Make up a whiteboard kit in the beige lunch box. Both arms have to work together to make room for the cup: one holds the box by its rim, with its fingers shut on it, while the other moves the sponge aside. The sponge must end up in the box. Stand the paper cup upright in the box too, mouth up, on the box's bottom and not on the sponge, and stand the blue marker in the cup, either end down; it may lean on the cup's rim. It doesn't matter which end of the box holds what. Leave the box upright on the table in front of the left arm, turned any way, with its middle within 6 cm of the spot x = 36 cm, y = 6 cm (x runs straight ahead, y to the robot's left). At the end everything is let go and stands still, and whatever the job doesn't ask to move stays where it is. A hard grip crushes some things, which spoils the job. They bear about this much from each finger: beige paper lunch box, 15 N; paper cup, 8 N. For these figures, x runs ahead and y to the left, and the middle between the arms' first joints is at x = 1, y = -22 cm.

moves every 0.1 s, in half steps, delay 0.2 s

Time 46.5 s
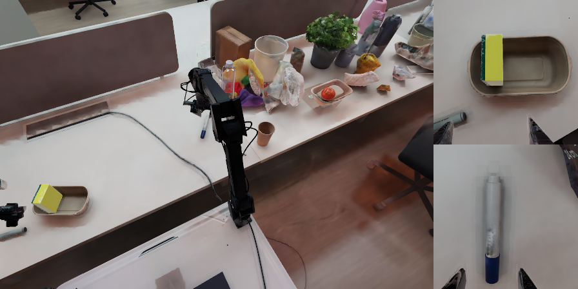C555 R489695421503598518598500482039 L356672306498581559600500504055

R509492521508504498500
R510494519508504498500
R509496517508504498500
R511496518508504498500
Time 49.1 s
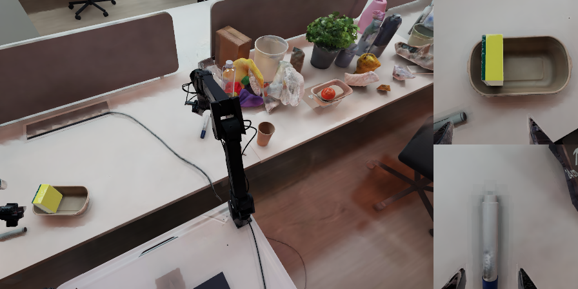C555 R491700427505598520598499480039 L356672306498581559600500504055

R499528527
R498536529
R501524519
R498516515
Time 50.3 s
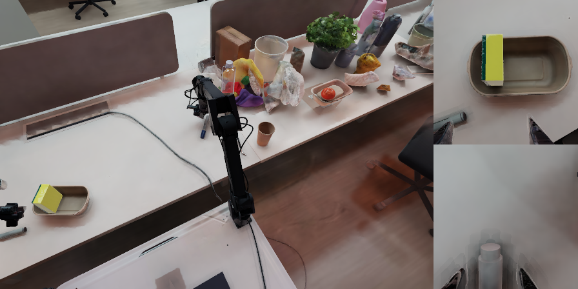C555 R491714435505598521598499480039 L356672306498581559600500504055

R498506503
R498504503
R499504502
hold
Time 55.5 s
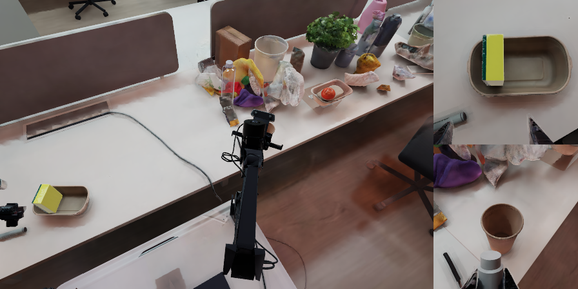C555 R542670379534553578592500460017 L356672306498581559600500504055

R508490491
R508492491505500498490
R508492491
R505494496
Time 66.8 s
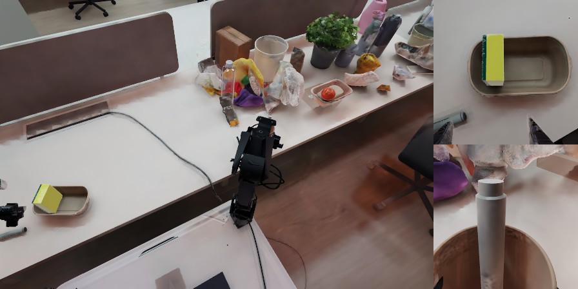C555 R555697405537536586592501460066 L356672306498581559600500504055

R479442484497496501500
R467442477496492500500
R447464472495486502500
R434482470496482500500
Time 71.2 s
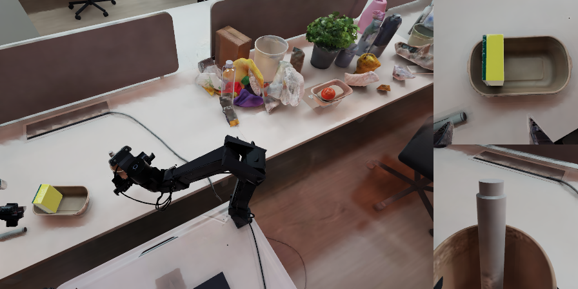C555 R419681348423538552556502583066 L356672306498581559600500504055

R425492467503476502500
R425492467502476501500
R426492468501478503500
R426494468502478501500
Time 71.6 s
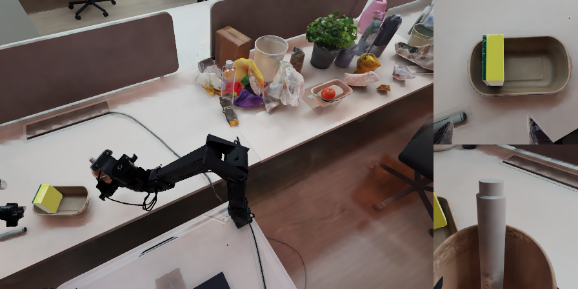C555 R405681342416538540544501590066 L356672306498581559600500504055

R427496466503476499500
R430498465503476499500
R430498465503476499500
R429498467503476499500
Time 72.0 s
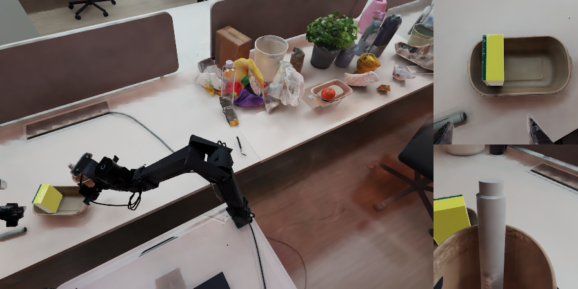C555 R392680337411537528531502595066 L356672306498581559600500504055

R433498469503478499500
R457498478503484499500
R466500479501488498500
R466496483500488500500
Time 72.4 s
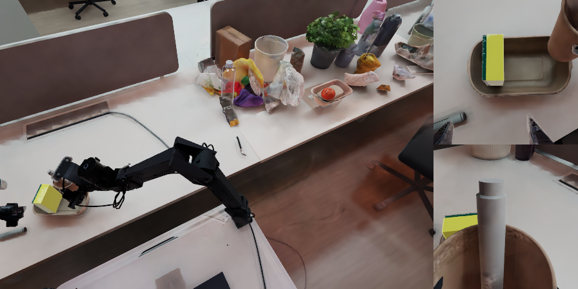C555 R379680332409537516518501598066 L356672306498581559600500504055

R466496483502488501500
R472498484502490501500
R477498487502492501500
R482496487502492501500
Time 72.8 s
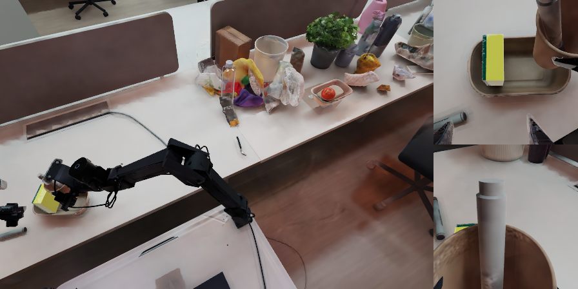C555 R373680329408537511512502599066 L356672306498581559600500504055

R484496488503492499500
R483496490503494499500
R483498490502494501500
R485498489502494501500
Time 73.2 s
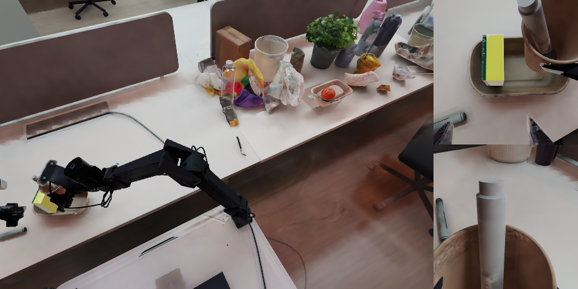C555 R370680328407537507509501600066 L356672306498581559600500504055

R491498492
R496494495
R497496496
R497496496
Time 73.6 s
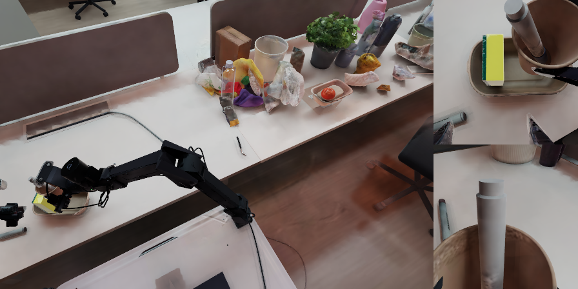C555 R368681327407537506507501600066 L356672306498581559600500504055

R497496496
R497496496
R497496496
R497496496
R499496497
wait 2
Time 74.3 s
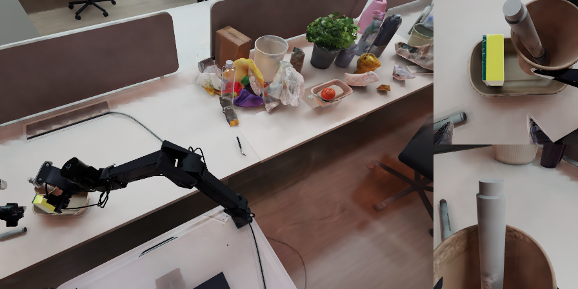C555 R368680327407537505506501600066 L356672306498581559600500504055

hold
R500516500
R500534500
R501552503
R501556503
R500544504
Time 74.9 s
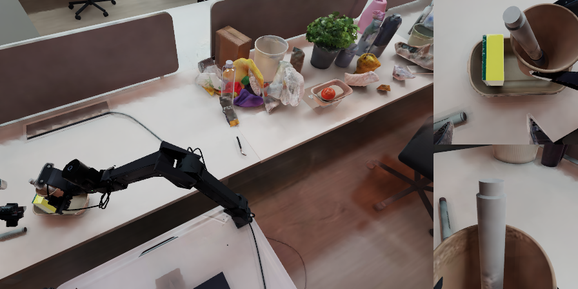C555 R368682327407537505506501600066 L356672306498581559600500504055

R500520504
R500516504
R498516503
R500524504
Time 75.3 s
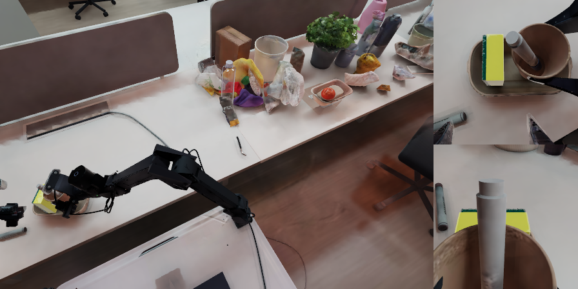C555 R368692327407538505505501600066 L356672306498581559600500504055

R502522505
R500516504
R500514504
R501516503
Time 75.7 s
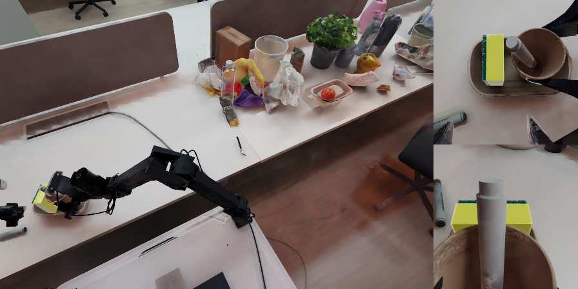C555 R368695327407537505505501600066 L356672306498581559600500504055

R501516503
R501510503
R501504503
R500500504
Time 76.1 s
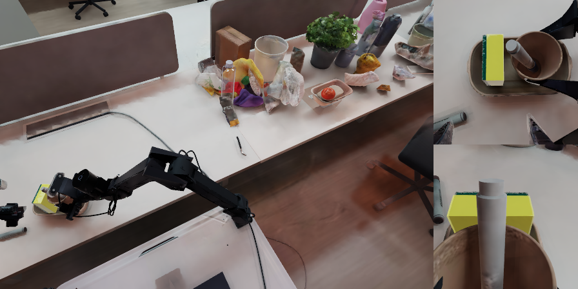C555 R368698327407537505505501600066 L356672306498581559600500504055

R503500504
R503502504
hold
hold
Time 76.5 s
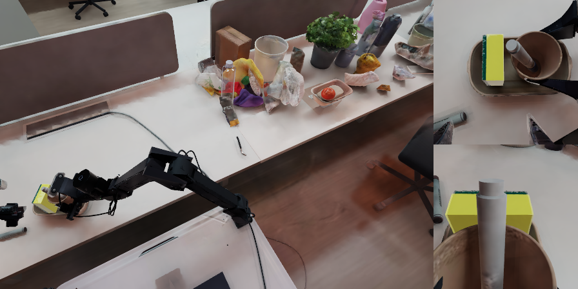C555 R368698327407537505506501600066 L356672306498581559600500504055

hold
R499498502500500500522
R499500502500500500522
R500500500500500500514
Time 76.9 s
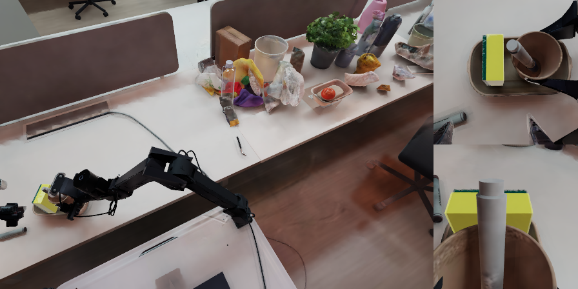C555 R368698327407537505506501600069 L356672306498581559600500504055

hold
hold
hold
hold
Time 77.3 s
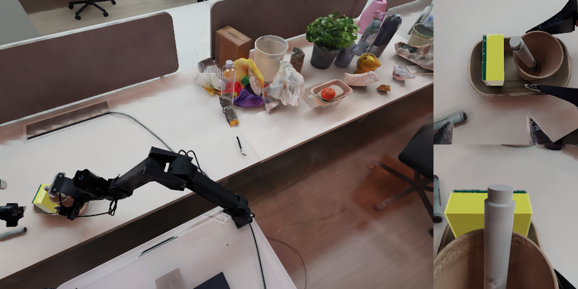C555 R368698327407537505505501600087 L356672306498581559600500504055

R513492501
R528486500
R542470499
R547458499
R551456499
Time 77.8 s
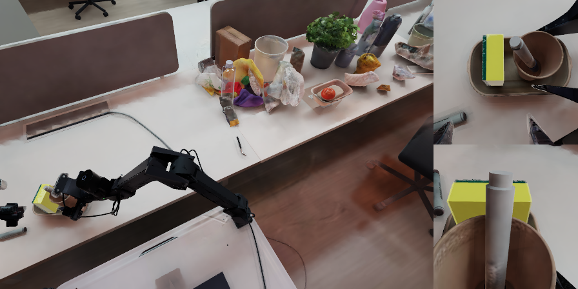C555 R372698327408539505506501600087 L356672306498581559600500504055

R552462497
R549466498
R542470499
R533476498
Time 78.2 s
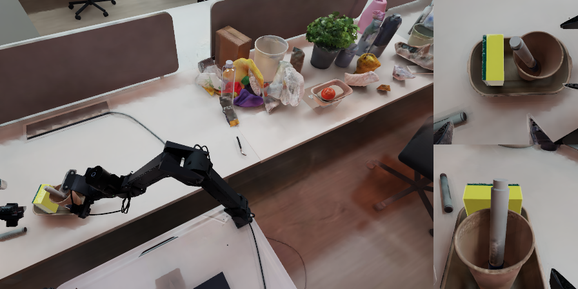C555 R381691327407538505506501600087 L356672306498581559600500504055

R519486499
R516490500
R519490499
R521488500
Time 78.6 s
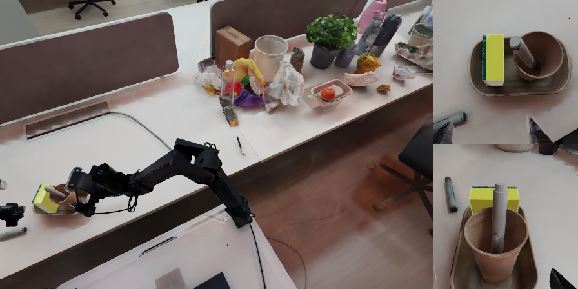C555 R387687326407537505506501600087 L356672306498581559600500504055

R519490499
R516494500
R516494500
R516494500
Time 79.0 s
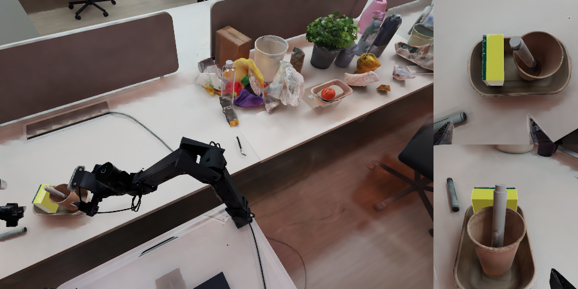C555 R390685326407536505506501600087 L356672306498581559600500504055

R512496500
R507500499
R504502500
R503502499
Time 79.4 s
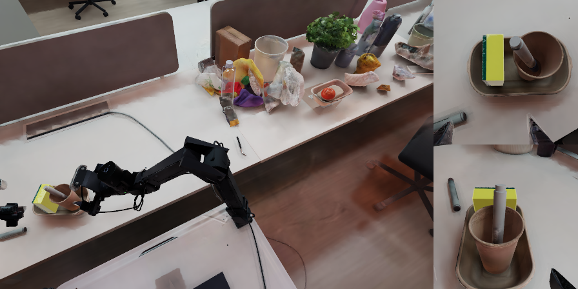C555 R391684326407536505506501600087 L356672306498581559600500504055

hold
hold
hold
hold
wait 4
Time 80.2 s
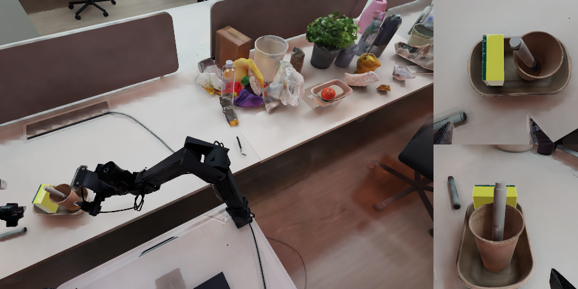C555 R392685326407537505506501600087 L356672306498581559600500504055

hold
hold
hold
hold
